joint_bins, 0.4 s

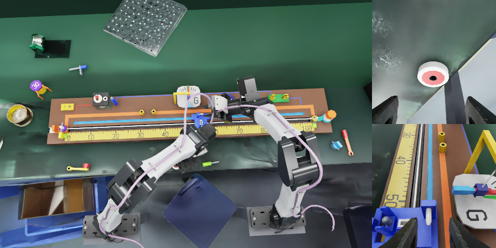R joints 13 118 76 -20 -57 -63, 400 -69 112, 6 87 -49, 100 -2 9, 27. L joints -51 124 93 -75 -3 10, 223 46 57, -13 24 -96, -88 -47 0, 56. Camera 81 24 1084, 27 -1 -96, -5 -100 0

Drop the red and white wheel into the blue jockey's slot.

128 128 128 128 128 128 79 128 126 114 142 127 133 159
